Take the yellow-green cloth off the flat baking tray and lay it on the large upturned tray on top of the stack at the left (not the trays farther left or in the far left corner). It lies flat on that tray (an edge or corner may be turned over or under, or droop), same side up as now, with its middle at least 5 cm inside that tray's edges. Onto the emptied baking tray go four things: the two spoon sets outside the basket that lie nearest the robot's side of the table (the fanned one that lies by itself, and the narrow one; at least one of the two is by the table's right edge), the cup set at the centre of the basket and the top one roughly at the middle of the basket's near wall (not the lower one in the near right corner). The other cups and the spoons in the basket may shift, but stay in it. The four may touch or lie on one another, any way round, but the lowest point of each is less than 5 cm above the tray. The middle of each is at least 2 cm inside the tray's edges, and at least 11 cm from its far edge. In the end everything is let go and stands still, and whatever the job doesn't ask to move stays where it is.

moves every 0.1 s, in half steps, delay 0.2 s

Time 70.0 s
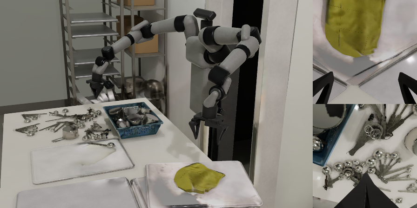C520 R423669725490599499442493419000e492585782 L553658569496600493585499448089e598568626

R496498482
R501498481
R498498493
R498498495
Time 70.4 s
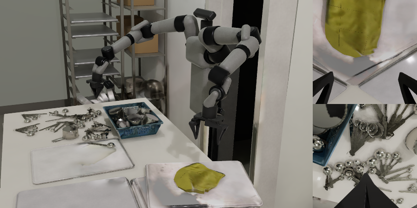C520 R421669728489599501439494421000e492585782 L553658569496600493585499448089e598568626

R496498494
R493514495504520501514
R489530494506542502508
R494540493507548498508
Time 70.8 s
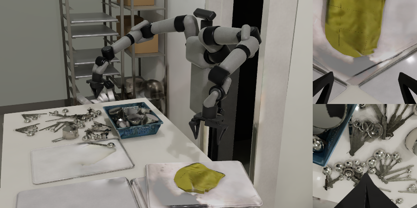C520 R420669728487599502435494424002e491586781 L553658569496600493585499448089e598568626

R504550495506548496500
R501550498506548496507
R498546499508548496506
R500546496508550496509
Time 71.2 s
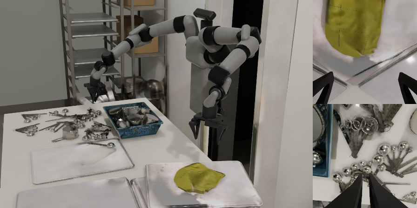C520 R418678728490599512411496455012e488592773 L553658569496600493585499448089e598568626

R498542489505550498507
R500552489501534498505
R503562492501520498500
R502574501503510499500
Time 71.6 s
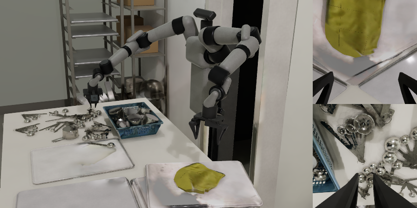C520 R417687726496598517402499481020e486600764 L553658569496600493585499448089e598568626

R500576500
R501546496
R504518495
hold
